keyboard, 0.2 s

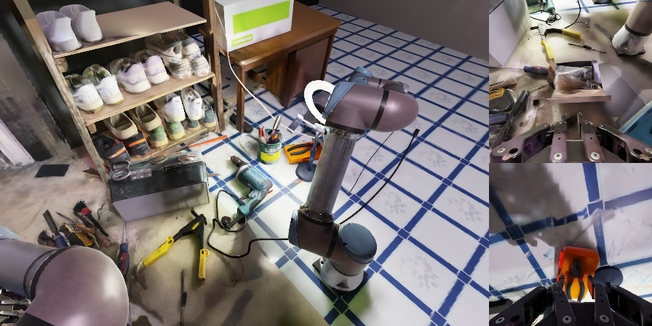R 395 828 1017, -42 89 -18, 40 0 -92, 42. L -564 789 196, 39 90 19, 43 0 -90, 21. Camera 961, 0 72 69, 100 0 0

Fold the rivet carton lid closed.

L> d2 f24 s1 x1
